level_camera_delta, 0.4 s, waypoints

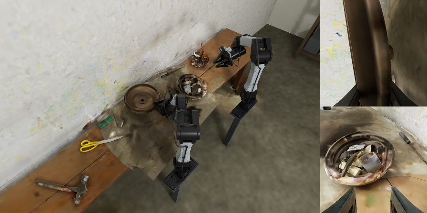R 370 1023 1109, -88 41 -26, -28 0 96, 37. L -25 1066 799, -82 30 49, 26 95 -15, 28. Camera 1182, 0 80 60, 100 0 0

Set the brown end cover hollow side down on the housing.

R500500500500500500499 L520452519523508451472
